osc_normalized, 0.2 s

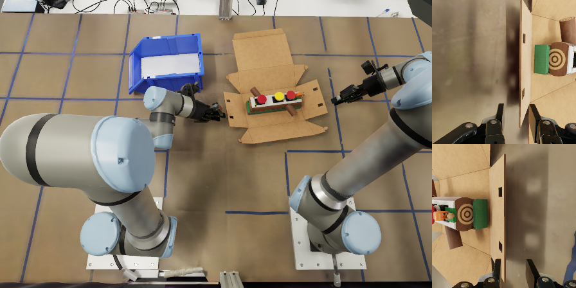R 508 -456 68, -11 71 -69, 11 -68 -72, 29. L 434 25 70, 11 -71 -70, 11 -69 72, 30. Camera 28 52 959, 31 -1 -95, 0 -100 1

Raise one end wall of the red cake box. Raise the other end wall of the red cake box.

[-0.014, 0.085, -0.047, 0.000, 0.000, 0.000, 0.33, 0.013, -0.080, -0.042, 0.000, 0.000, 0.000, 0.32]
